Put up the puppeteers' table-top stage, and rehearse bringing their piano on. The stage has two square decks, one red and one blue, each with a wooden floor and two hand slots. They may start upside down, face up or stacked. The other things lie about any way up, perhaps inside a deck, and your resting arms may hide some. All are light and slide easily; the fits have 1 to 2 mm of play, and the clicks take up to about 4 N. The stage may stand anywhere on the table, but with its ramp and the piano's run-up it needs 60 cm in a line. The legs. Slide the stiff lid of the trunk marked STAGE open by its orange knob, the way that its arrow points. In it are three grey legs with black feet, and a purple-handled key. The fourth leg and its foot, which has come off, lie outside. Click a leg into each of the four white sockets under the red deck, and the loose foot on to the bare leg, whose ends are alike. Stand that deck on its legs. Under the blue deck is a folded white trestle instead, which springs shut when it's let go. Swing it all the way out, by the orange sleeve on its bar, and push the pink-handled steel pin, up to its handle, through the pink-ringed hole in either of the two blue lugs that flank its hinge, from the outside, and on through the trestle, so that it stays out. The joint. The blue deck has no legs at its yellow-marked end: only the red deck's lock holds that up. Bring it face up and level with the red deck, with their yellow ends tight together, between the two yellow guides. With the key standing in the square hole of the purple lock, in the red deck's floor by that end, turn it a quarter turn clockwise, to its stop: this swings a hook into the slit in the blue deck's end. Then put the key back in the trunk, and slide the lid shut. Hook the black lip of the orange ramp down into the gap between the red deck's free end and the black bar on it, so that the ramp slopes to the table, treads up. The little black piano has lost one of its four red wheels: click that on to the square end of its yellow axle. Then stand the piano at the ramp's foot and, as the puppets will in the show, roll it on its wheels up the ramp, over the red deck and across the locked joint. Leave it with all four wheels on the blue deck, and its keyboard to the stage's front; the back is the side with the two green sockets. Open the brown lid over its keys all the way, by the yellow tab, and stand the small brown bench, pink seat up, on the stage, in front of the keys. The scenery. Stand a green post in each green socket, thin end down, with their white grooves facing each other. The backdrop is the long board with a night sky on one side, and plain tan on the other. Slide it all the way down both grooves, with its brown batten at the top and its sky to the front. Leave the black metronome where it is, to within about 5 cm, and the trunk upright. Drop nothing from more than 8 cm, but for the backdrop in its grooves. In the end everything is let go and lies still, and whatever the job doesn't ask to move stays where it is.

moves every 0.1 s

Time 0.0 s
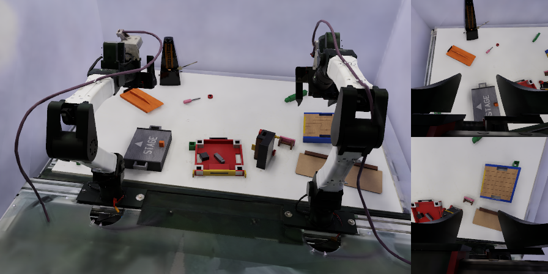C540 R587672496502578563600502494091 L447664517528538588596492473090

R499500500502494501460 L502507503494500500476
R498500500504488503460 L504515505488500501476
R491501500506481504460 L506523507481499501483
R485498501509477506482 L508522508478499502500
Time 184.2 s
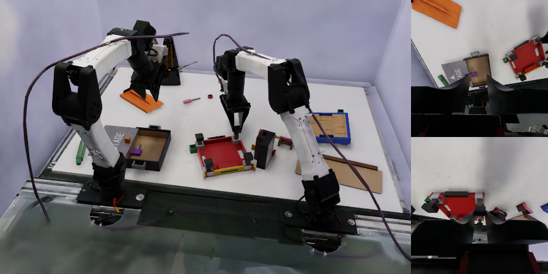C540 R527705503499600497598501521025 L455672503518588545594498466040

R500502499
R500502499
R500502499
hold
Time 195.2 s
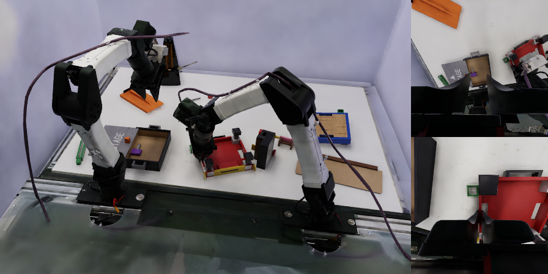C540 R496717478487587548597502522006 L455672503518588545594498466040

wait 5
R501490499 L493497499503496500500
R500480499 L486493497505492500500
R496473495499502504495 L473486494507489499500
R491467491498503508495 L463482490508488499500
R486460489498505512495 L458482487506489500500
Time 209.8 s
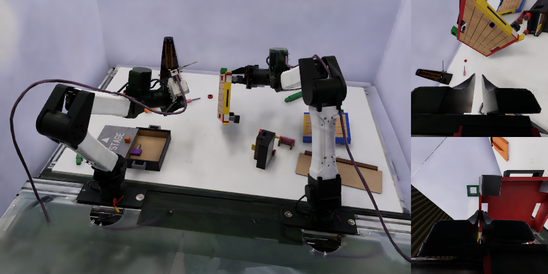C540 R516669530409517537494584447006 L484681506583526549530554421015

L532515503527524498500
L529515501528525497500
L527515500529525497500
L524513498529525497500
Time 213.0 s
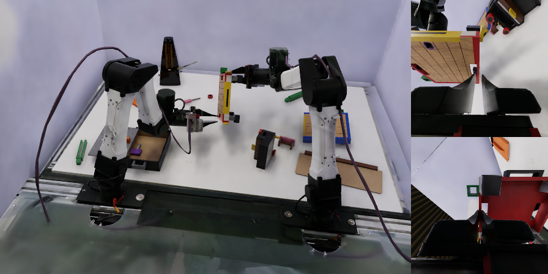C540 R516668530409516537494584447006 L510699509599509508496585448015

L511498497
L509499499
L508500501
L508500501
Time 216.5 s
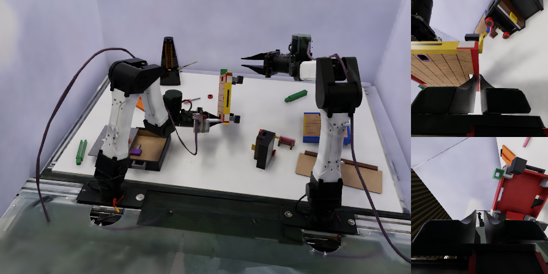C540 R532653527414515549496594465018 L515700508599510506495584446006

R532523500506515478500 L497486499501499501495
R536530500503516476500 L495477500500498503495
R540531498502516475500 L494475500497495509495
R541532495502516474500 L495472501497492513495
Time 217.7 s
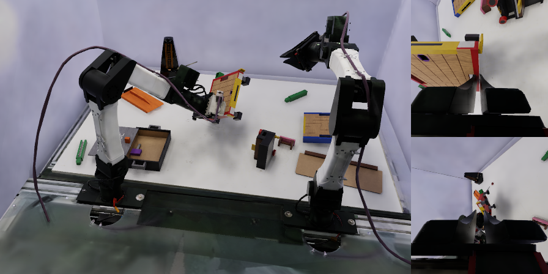C540 R564645518455536582550586490018 L511697508581556520477560423006

R533545477488507477500 L493484501496493515495
R522546486487505485500 L492486500495492515495
R511546494486503491500 L491489500493491516495
R508546497486502495500 L492489500491490518495
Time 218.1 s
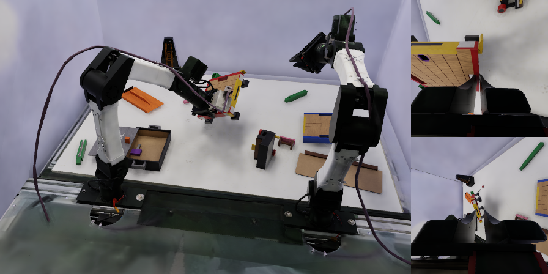C540 R571645512466541584564576488018 L508695508566572521474549417006

R506543498486502497500 L494490501490489519495
R505541499487501498500 L491496499489488521495
R504536499488501498500 L488500497488488523495
R503526501491501499500 L486501495487487524495
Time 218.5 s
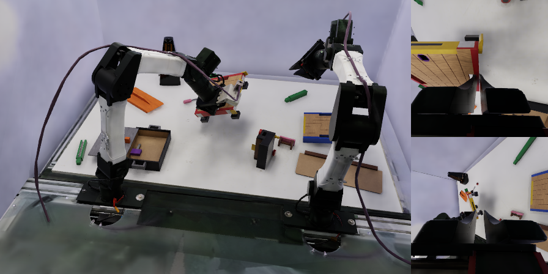C540 R572653511468550580565573481018 L508694510549585519474536410006

R502514501495501500500 L485500495487487524495
R500503500 L484499494488487524495
R499498501 L482499493487487524495
R499497501 L481499491487487525495
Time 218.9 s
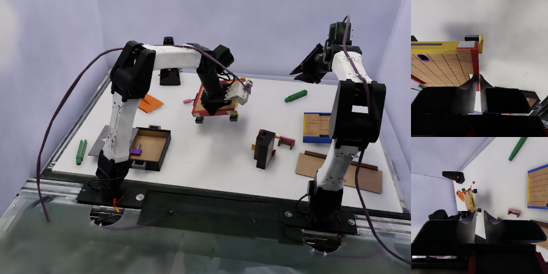C540 R573656511469553579566572477018 L507695511532594515478522405006

R499496501 L480499490487487525495
R499496501 L478502488487487526495
R499496501 L476503486486487526495
R499497501 L476506486489490521495
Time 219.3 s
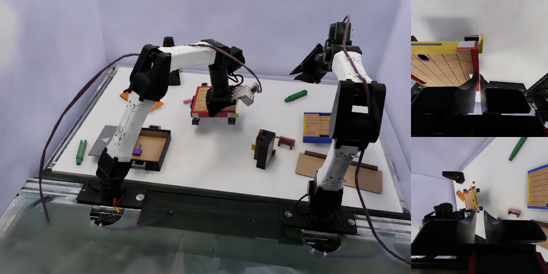C540 R573656511469553579566572477018 L507697512513599506486508401006

R499497501 L477507486493493515495
R499497501 L478505485496496511495
R499497501 L482503488497498508495
R499497501 L486503491498499506495
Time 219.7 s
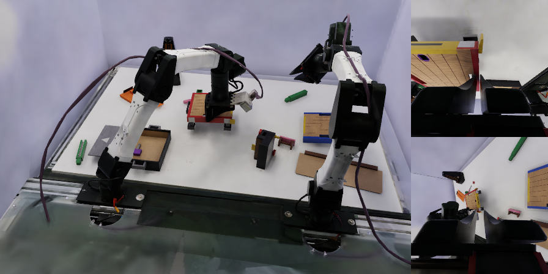C540 R573656511469553579565572477018 L504702510503600501490501401006

R499497501 L489501493500499504495
R499497500 L490502494500499504495
R500498500 L490502494500499504495
L491496495500499503495
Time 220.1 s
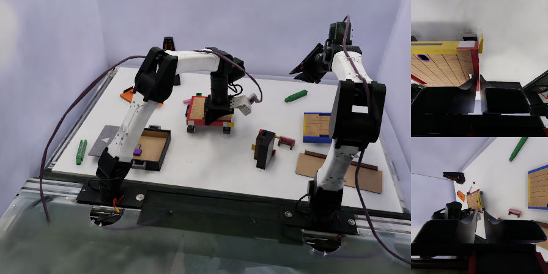C540 R573656512469553579565572477018 L503705509502600500490500400006

L491494496501499503495
L490492495500499504495
L490492494500499504495
L490491494500499504495
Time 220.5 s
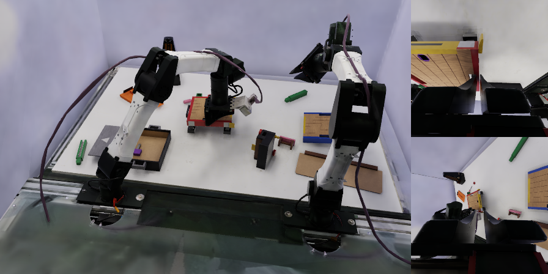C540 R573656512469552579565572477018 L503706510503600501490501400006

L490491494500499504495
L490491494500499504495
L491491494499499503495
L493492494
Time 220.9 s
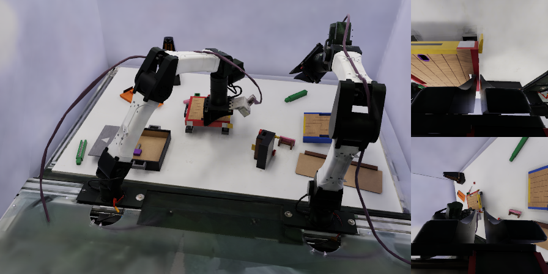C540 R572656512469552579565572478018 L502705509499600500491500400006

L496492496
L498493498
L500495499
L501498500
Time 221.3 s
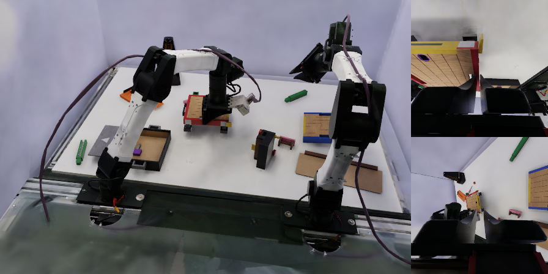C540 R572656512469552579565573478018 L501703508499600500491500400006

hold
L501503500
L501503500
L501503500
L501502501
L501502501
L501502501
L501502501
L501502501
L501507501
L501510500500501501495
L500513500
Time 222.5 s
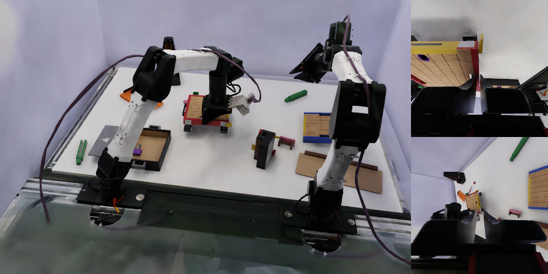C540 R572656512469552579565573478018 L501703508499600500491500400006

L501515500
L501513501
L502513503
L503513503
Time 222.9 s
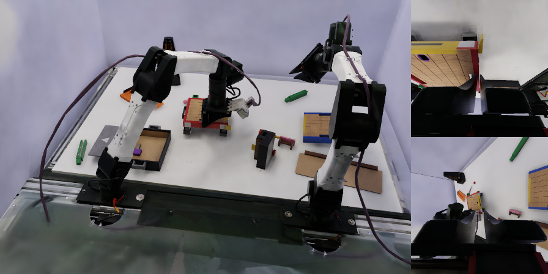C540 R572656512469552579565573478018 L500706507499600499491499400006

L502513503
L502512503
L502510503
L502508503
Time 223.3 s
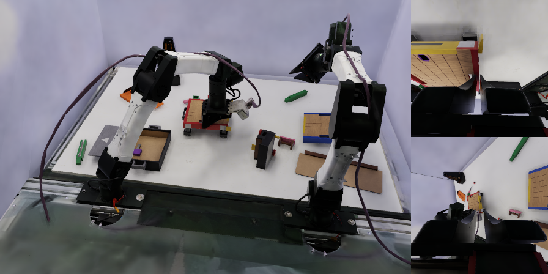C540 R572656512469552579565573478018 L501707508499600500491500400006

L501507502
L501508502
L501508502
L501507502
L500507501
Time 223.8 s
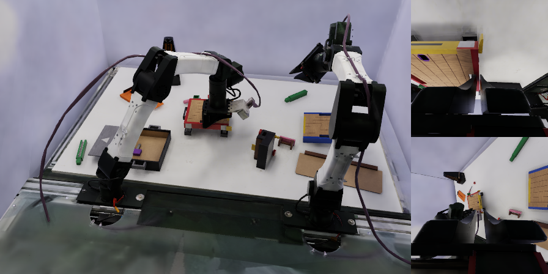C540 R572656512469552579565573478018 L501707508500600501491501400006

L499507500
L499506499
L500504499
L500503498
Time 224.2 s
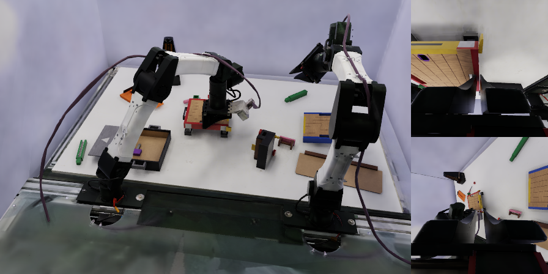C540 R572656512469552579565573478018 L501708509499600502491502400006

L500503498
L500502497
L500502497
L500502498
L500502498
L499502498
L499502498
L499502498
L499502498498500501514
L499502498498500501510
L499502498498500501508
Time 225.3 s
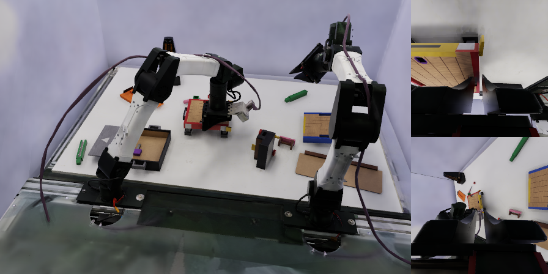C540 R572656512469552579565573478018 L500710509497600501491500400016

L501497499
L502492500
L502492501
R499501500496505500500 L503486502502500497500
